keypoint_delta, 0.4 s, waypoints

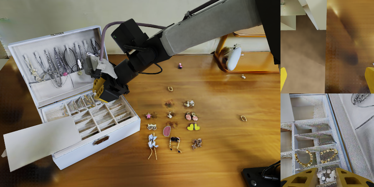R -110 387 373, -76 62 -21, -34 -10 94, 21. L -493 149 346, -3 89 46, 100 -1 9, 94. Camera 453, 3 71 70, 100 -4 0

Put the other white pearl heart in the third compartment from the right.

R501499501503500486493496514 L500500500500500500500500500
